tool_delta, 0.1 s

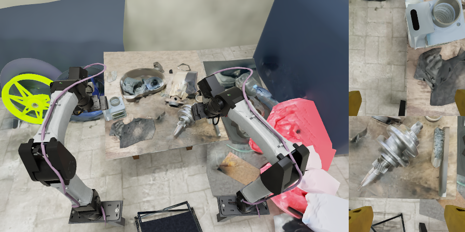R 136 669 466, -10 89 44, 98 0 22, 69. L -354 699 506, -9 93 35, 97 1 23, 90. Camera 903, 1 83 56, 100 -1 0

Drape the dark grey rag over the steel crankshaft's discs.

R518475510499505501494 L511494477495511509501
